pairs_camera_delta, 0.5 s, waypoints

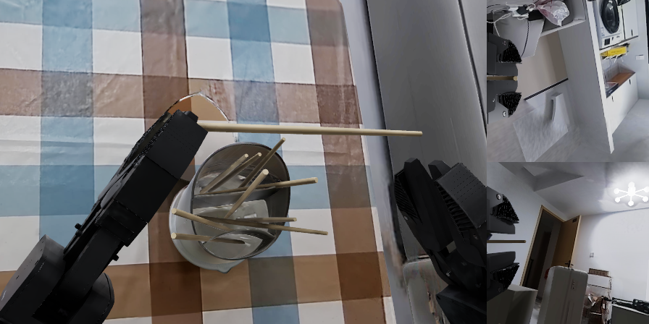R 150 10 448, -48 -85 -21, -30 -6 95, 23. L -45 -22 383, 58 -81 13, 30 6 -95, 5. Camera 709, 30 -27 -92

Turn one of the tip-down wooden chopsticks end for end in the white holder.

R: position x=-17 y=-30 z=-8 rotation rx=+0.0 ry=+1.1 rz=+0.3 grip=-1 | L: position x=+0 y=-1 z=+0 grip=-5
